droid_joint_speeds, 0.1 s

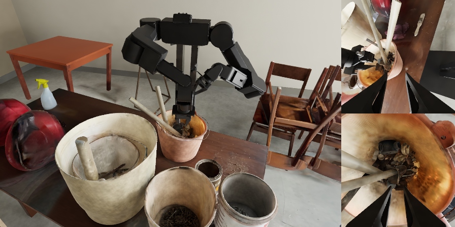R joints -91 -7 117 -76 27 61 -36, 409 77 173, -8 -2 -100, -14 99 -1, 26. L joints 4 -37 -19 141 38 -37 -72, 237 100 257, 42 -60 -68, -90 -18 -40, 40. Camera 1219 214 798, -80 -20 -56, -24 97 0

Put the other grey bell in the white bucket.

[0.18, 0.03, 0.01, 0.05, 0.06, -0.06, 0.05, 0.74, 0.00, 0.00, 0.00, 0.00, 0.00, 0.00, 0.00, 0.60]
